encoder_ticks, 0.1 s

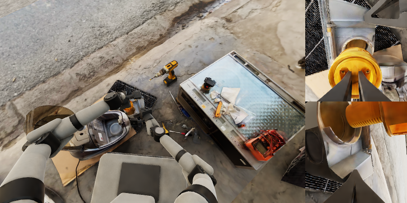R joints -12 23 -53 -84 -47 10 0, 484 45 124, 71 55 -44, 53 -1 85, 0. L joints -43 33 -56 -97 -5 67 -53, 479 122 203, 9 -6 -99, -93 -37 -6, 8. Camera 196 -109 956, 38 9 -92, 8 -99 -7
1915,2308,1441,1090,1518,2159,2044,0,1562,2419,1410,944,1986,2808,1449,8

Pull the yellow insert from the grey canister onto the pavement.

1913,2310,1437,1087,1521,2165,2032,0,1547,2427,1402,930,1996,2822,1433,0
